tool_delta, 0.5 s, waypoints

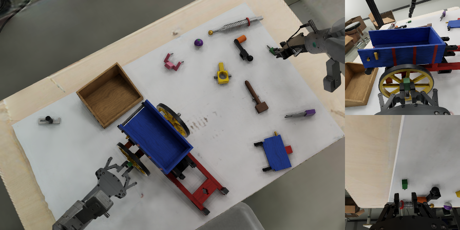R 310 990 525, -33 87 36, -74 0 -67, 23. L -115 954 175, 61 26 75, 70 26 -67, 10. Camera 1038, 0 95 31, 100 0 0

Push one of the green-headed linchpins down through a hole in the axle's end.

R500500500500500500502 L491500503500500500490
